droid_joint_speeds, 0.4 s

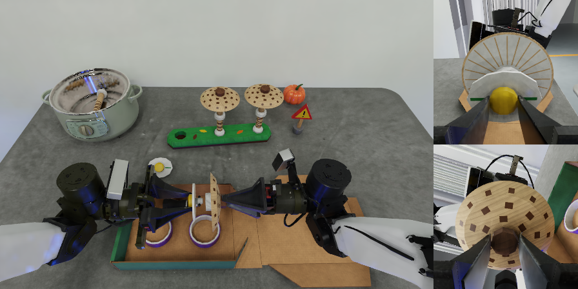R joints 14 101 40 62 -77 73, 297 -55 176, -2 100 0, 27 0 -96, 26. L joints -20 99 39 54 67 9, 298 24 171, 5 -100 -4, -100 -5 -4, 27. Camera 73 -34 605, 65 0 -76, 0 -100 0

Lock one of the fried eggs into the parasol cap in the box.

[0.00, 0.00, 0.00, 0.00, 0.00, 0.00, 1.00, -0.03, -0.05, -0.03, 0.01, -0.04, -0.03, 1.00]
